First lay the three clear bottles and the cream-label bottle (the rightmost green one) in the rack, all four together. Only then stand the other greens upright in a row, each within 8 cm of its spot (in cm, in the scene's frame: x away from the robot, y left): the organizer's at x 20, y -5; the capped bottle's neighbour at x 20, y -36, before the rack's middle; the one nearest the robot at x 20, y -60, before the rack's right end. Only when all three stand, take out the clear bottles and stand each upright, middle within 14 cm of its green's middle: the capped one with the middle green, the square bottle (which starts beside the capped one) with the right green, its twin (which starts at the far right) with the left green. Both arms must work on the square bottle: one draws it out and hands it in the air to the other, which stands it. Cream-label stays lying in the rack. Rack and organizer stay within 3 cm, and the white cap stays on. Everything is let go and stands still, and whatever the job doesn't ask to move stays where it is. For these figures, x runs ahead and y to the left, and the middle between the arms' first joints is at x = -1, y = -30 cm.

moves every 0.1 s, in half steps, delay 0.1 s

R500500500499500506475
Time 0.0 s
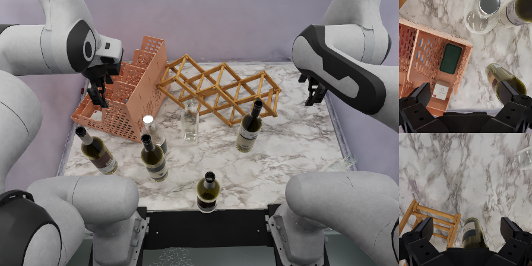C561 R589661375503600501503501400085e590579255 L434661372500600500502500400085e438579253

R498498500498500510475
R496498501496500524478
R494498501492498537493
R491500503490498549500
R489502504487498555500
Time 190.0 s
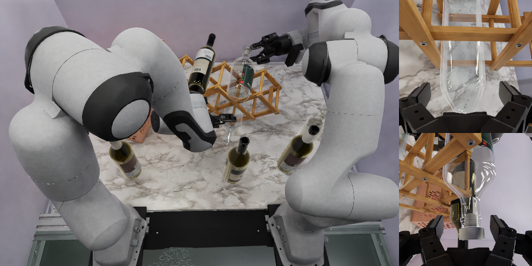C561 R555680439407499464502400498060e599618365 L534715382573558535566427485085e462579315

R474488475 L531528518
R475488478 L528524515
R477490478 L528522513
R477492478 L526520513
R476492476 L529522511
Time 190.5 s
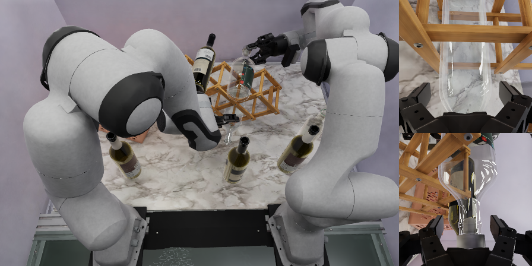C561 R551679438406499465501400499060e597616365 L537718384573559535567427485085e466582318

R479492478 L525520510
R483492479 L521516508
R489492482 L517514507
R493492483 L513510506
R495492483 L513508506
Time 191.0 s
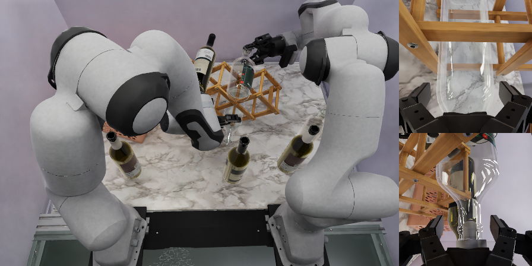C561 R549679437406499465501400500060e596614364 L539720385573559535567427485085e468583319

R495492483 L513508504
R494494485 L511508504
R496496487 L508508503
R500500490 L501506504
R501504494 L499502504
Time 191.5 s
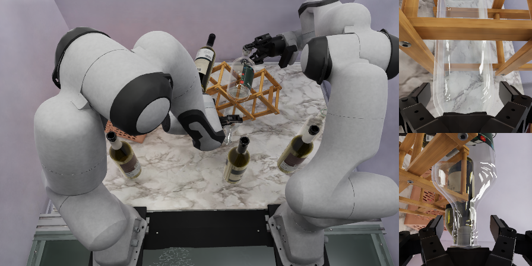C561 R548678436406499466502400497060e595612363 L541721385573558535566427484085e469584320

R505506497 L497498504
R504508501 L495494503
R504506503 L496494501
R502504502 L496494501
R500504502 L498494500
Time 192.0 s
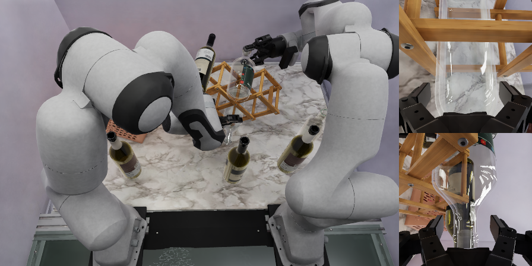C561 R548678435406500466501400497060e595611362 L541721386573558535566427484085e469584321

L498496498
L501496496
R502504502 L501496496
R502504502 L498496498
R502504502 L498496498
R502502502 L498496498
R502502502 L498496498
L498496498
L498496498
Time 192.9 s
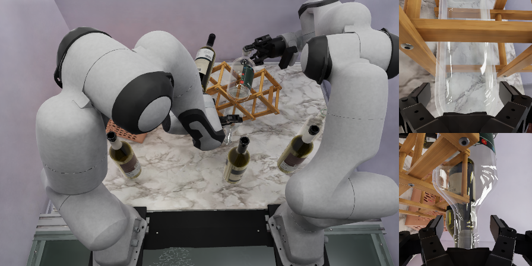C561 R548678435406500466501400497060e595611362 L541721385573558535566426484085e469584321

L498496498
L498498498
L496500497
L496500497
hold
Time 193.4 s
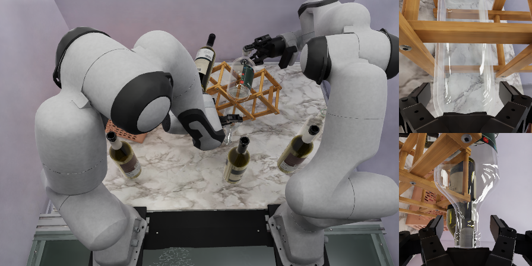C561 R548679435406500466501400497060e595611362 L541721385573558535566426484085e469584321

R502498498498500502460 L498500500500500500460
R502498498498500502460 L500500500500500500460
R502498498498500502460 L500500500500500500460
R502498498498500502460 L500500500500500500460
R502498498498500500471 L500500500500500500460
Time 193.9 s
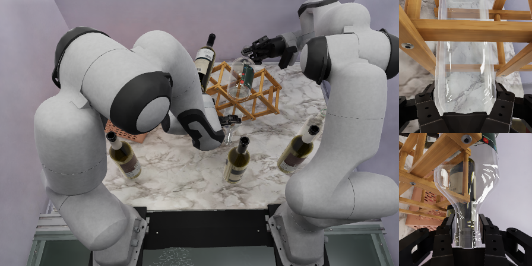C561 R548679435406500466501400497029e595611362 L541721385573558535566426484059e469584321

R502498498498500500471 L500500502500500500460
R502498498498500500471 L500500502500500500460
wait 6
R502486498 L500492502
R502474498 L502484502
R502458498 L502482502
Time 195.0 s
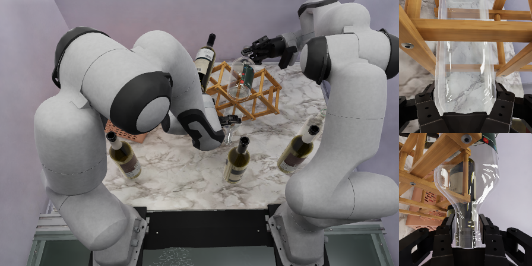C561 R548679435406500466501400498029e595611362 L541721385573558535566426484059e469584321

R502446498 L500478502
R500436498 L500476500
R496434499 L502474500
R494436499 L502474500
R492442497 L502474498
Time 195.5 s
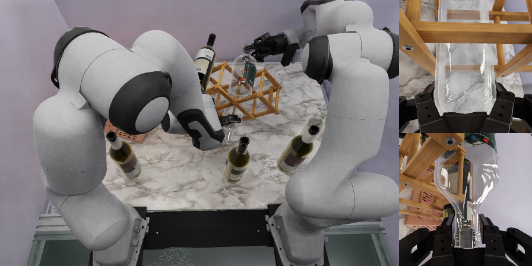C561 R549675435406501466500400498029e595610362 L540720385573558535566427484059e469584320

R492448497 L502476498
R493450495 L502480498
R493450495 L504482499
R493450495 L504482499
R493454495 L504482499
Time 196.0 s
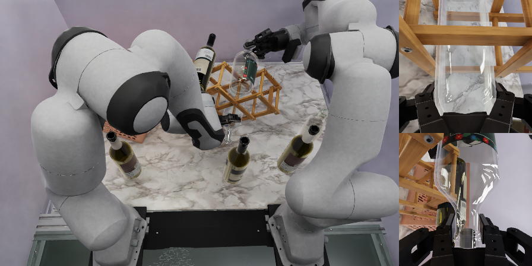C561 R549671436406501465500400497029e595608360 L540719385573558536566427484059e468583320

R493460495 L504484499
R493464495 L505486497
R493466495 L503492494
R493470495 L503500494
R492476497 L503504494
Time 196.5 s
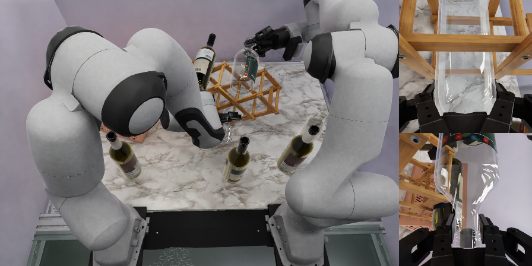C561 R549668435406501465500400497029e595607360 L540716386573558536566426484059e467582319

R492486497 L503506494
R492494499 L502504498
R494502501 L502504500
R495504505
R497504508
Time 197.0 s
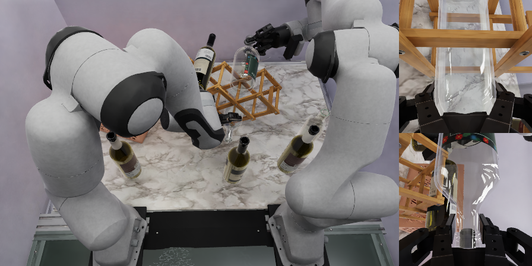C561 R548665434406500465501400498029e595605358 L540717385573558535566426484059e467582318

R498502510
R500502510
R501504508
R501504506
R501504504
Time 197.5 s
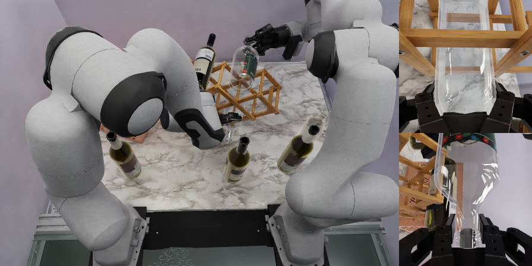C561 R548666435406499466501400498029e595605358 L540717385573558535566426484059e467582318

hold
hold
hold
hold
hold
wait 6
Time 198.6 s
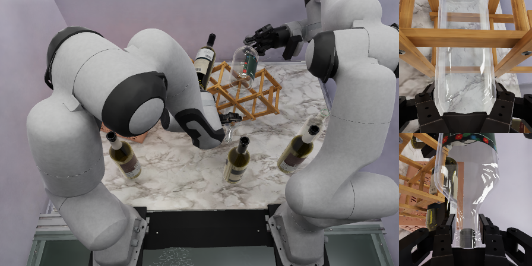C561 R548666435406500466501400498029e595605358 L541717385573558535566426484059e467582319

hold
hold
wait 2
L495500483
L492500466
L482500438500502500490
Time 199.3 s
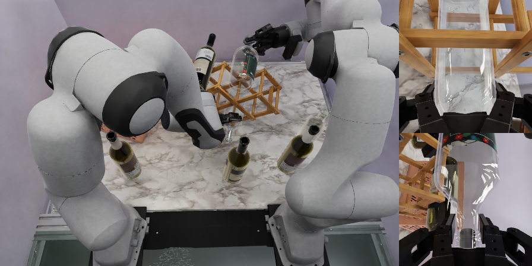C561 R548666435406500466501400498029e595605359 L541717385573558535566426484059e467582318

L472496416500506500490
L471490420
L462478414505510497490
L457474407505514495490
L458474416505514495490
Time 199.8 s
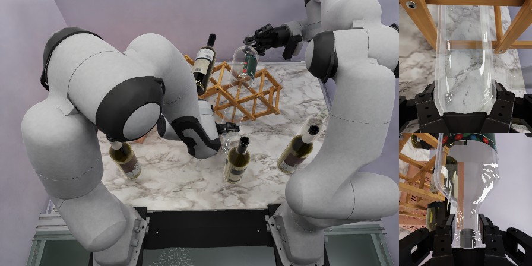C561 R548666435406500466501400498029e595605359 L538720374574561530567427483059e466581316

L448474414505518495490
L442474411505520495490
L446476424505518495490
R496488489 L443476419505514495490
R493476483 L441476417507512495490
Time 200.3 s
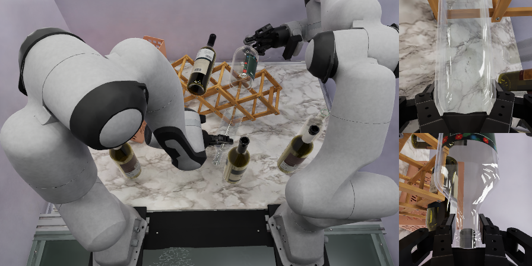C561 R548666435406500466501400498029e595605358 L530720361576561522565427477059e460577310

R491474480 L447476428507508495490
R487462469508498499490 L449468443502510498490
R483452457514496500490 L454460458500512502490
R478446439529494499490 L462454473493518507490
R474446427539490499490 L464452488489518514490
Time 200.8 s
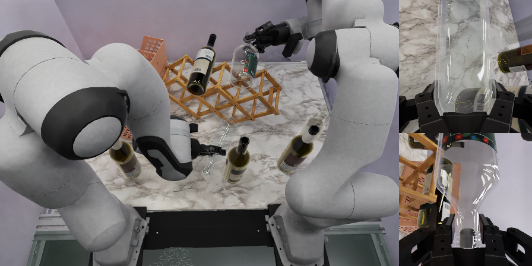C561 R547661434407499464504400493029e595603357 L523719350577562514564428473059e454574305

R472448414547488496490 L464454496487518516490
R471452408552488495490 L466456498487518516490
R470460402554490495490 L467460501489518516490
R472468400556492493490 L467464501489516516490
R473478394556492493490 L467466501489516516490
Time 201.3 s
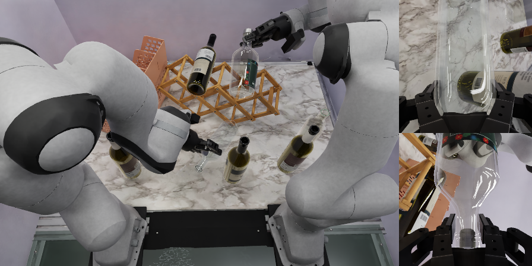C561 R543651422410508457509407465029e592592347 L519714348569572496568433471059e447572299

R478484389556492493490 L470466499489516516490
R481496383556492495490 L468464499489516516490
R484504380556494495490 L468462497487516514490
R488518378556494495490 L466460494485516514490
R493528377556494495490 L465458492484518513490
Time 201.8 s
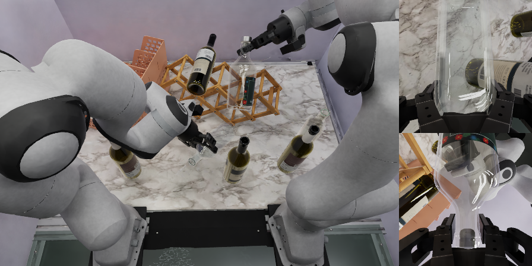C561 R539648406413522455513424437029e591580330 L514710349556581482574441467059e443571296

R496526402541496495490 L471466491488512510490
R500534407541496495490 L469464491486514512490
R502542407543494495490 L464462486485518516490
R503544421539496495490 L466466486485516514490
R506552418541494495490 L461460489485516516490
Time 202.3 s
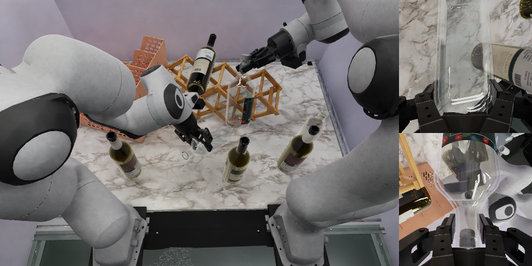C561 R538652390415532459517442420029e591573313 L508705349543585469576447463059e440571294

R509556414543494495490 L456458486482520519490
R510554420541494495490 L456458484482518519490
R512562421543494495490 L454456486482520519490
R512566419546494494490 L450456485482520521490
R512564427544494493490 L450460483484520522490
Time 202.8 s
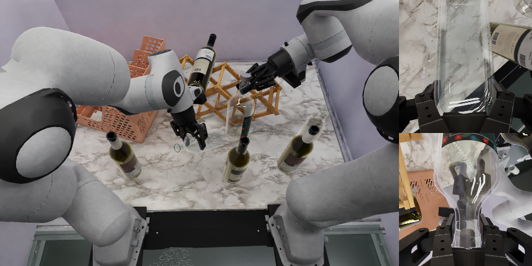C561 R539662379416540463520461410029e592571302 L502700348527586457578455457059e439571294

R514570427546492494490 L446458481483520526490
R516574428548492494490 L443458478481522527490
R517566438544492493490 L449464479483518526490
R518566442546492494490 L441464476481520529490
R517564448548492494490 L434464472480524535490
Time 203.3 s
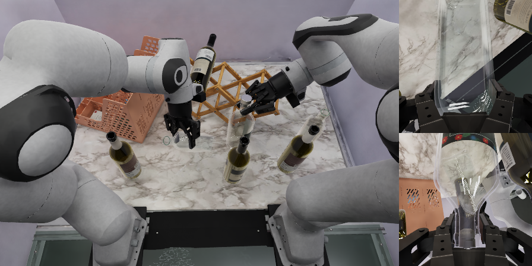C561 R540675368418548471523482405029e593570292 L492693347506585448579464450059e439571294

R513556458539494495490 L425466467477526541490
R510550465529496497490 L423470466476526543490
R504530478518498499490 L423478463476524547490
R500514490514500498490 L424486461475522549490
R498504498513500498490 L430498460475518549490
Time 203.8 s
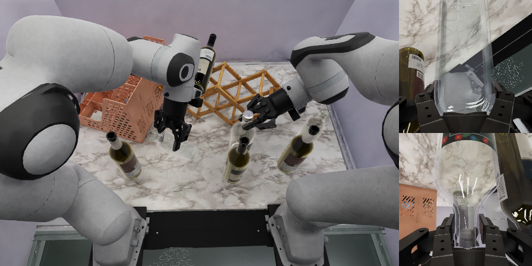C561 R543684362419554475527494404029e593570288 L478688342476578442578479441059e441571295

R500500502513500498490 L440506461476516545490
R498500502512500500490 L453508466479512537490
R498500502512500500490 L466512472480508533490
R498498500510500500490 L474512475482506531490
R501498496508500499490 L479510478483504528490
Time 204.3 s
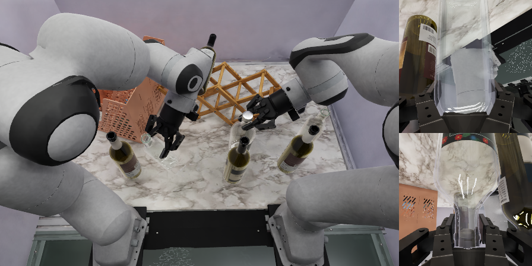C561 R542685362420555476527497404029e593570287 L469690337454565439576493436059e446572301

R503496496 L483510479483504526490
R503496496 L487504480484504520490
R504498499 L489504482487502516490
L491504482487502514490
R502504502 L491506484488502512490
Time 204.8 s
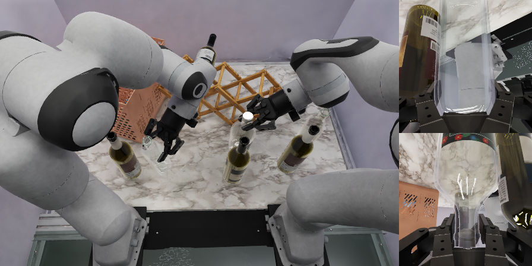C561 R543684361420555478526500404029e594571284 L467693336447557437576500435059e451574307

R500504502 L493502485488502510490
R500504502 L494498485488502508490
R500504502 L496494485491502507490
R500504502 L496492485491502505490
R500504502 L495490483491502505490
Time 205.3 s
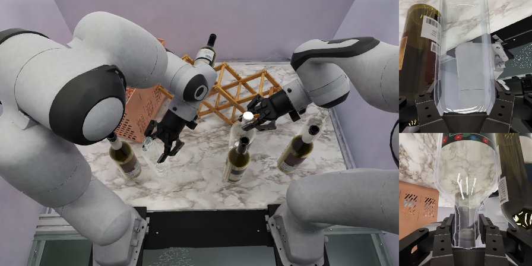C561 R543684361420555478526500404029e595571284 L467695336446555436577501436059e453575310

R500504502 L495490483491504505490
R500504502 L494492485491502505490
R500504502 L496494489493502503490
R500504502 L497498495
R500504502
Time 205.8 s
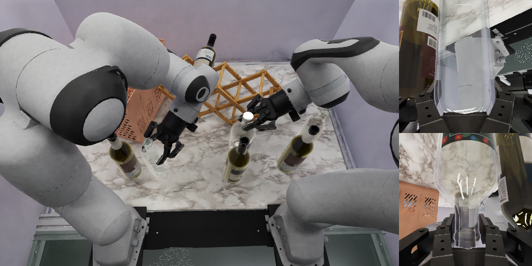C561 R543684361420555478526500404029e594571284 L466694334443551435576501434059e453575310

R499502504
hold
R499500504
R499498504
R499498504
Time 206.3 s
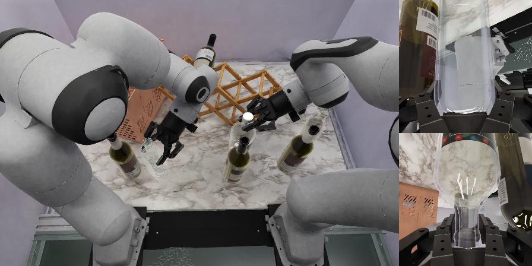C561 R543685361420555478527500404029e594571285 L466694334443551435576501435059e453575310

hold
hold
hold
hold
hold
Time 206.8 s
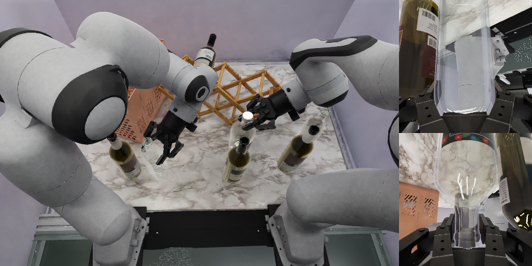C561 R543685362420556478527500404029e594571285 L466694334444551435576500435059e453575310

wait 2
R500506498 L500508500
R500512498498502502490 L500514500
R500518498 L500520500
R500516498 L500518500
R500518500 L502522502
R500518502 L502526502500500498490
R499518504 L503530505
